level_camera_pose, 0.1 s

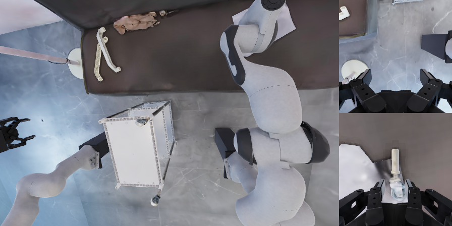R 248 820 256, 1 100 -1, -98 1 18, 36. L -823 466 -225, 0 100 1, 2 1 -100, 85. Camera 882, -16 96 -23, 99 17 0
R562705314501600499402501518036 L294617194500600501502501400085

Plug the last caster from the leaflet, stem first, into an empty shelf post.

R562710313500600500402500518036
